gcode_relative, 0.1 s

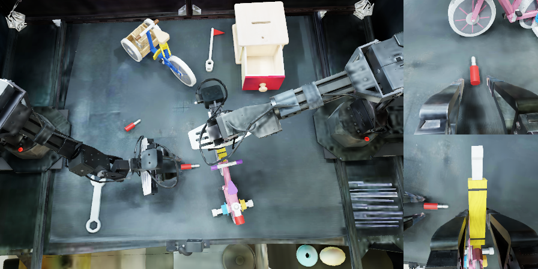R -52 -72 113, 19 4 -98, 22 -98 1, 21. L -100 41 24, 7 -86 -51, -100 -8 -1, 31. Camera -290 -27 914, 30 0 -95, -3 -100 -1

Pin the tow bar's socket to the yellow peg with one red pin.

T1 G91 G1 X0.0 Y0.0 Z0.0 A0.0 B0.0 C0.0 S0.0
T2 G91 G1 X0.1 Y-1.4 Z-1.0 A0.0 B0.0 C0.0 S31.6
